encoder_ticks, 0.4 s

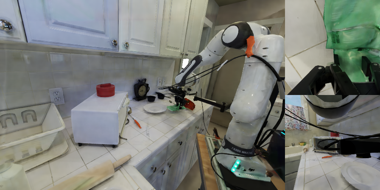R joints -36 5 -16 -139 3 144 88, 305 -391 45, 1 0 -100, 63 -78 1, 41. Camera 326 628 448, 30 -90 -30, -94 -33 6
1636,2099,1867,469,2078,3691,3045,41

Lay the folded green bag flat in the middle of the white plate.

1646,2081,1856,477,2055,3664,3074,1
